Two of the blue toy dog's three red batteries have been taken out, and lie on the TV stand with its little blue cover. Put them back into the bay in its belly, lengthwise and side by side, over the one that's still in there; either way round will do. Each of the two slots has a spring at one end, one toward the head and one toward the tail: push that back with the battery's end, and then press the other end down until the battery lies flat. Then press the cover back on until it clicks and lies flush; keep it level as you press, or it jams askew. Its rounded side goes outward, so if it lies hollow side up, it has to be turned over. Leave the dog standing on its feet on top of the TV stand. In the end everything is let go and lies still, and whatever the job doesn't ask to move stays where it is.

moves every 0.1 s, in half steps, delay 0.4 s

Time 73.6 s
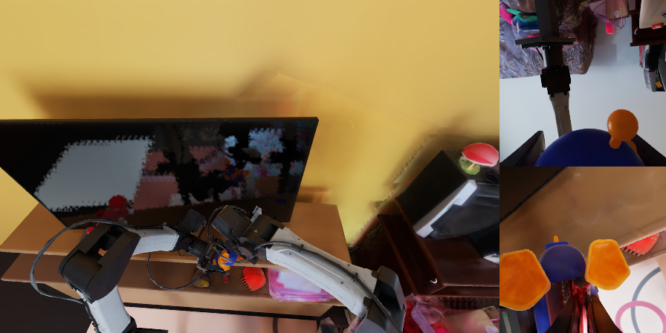C545 R497666325489591540586529458009 L489685315589524462541491591054

R487500485
R487500485
R487502485
R487502485
R487502485
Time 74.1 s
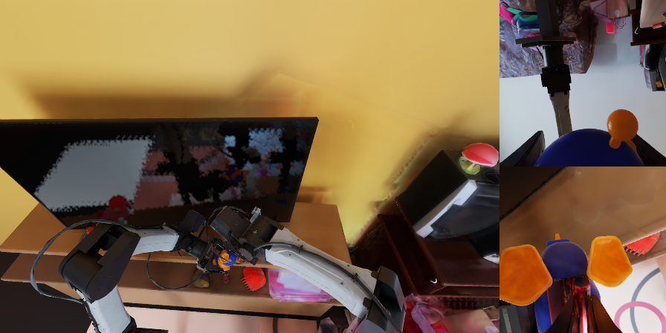C545 R496666324489591540587528459009 L489685315589524462541491591054

R489502487
R491502489
R491502491
R493502490
R493502492
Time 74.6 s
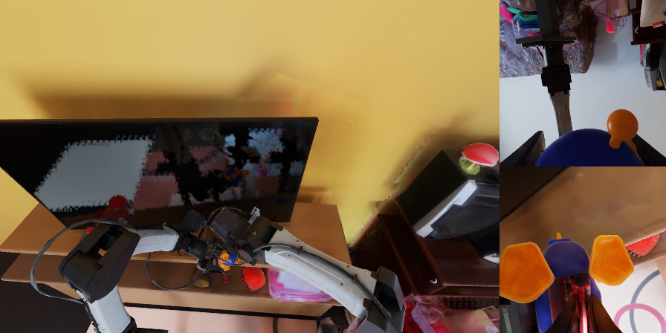C545 R496665324490590541587528460009 L489684315589524462541490590054

R493502492
R493502492
R493502492
R494502494
R496502494
R496502494
R496502496
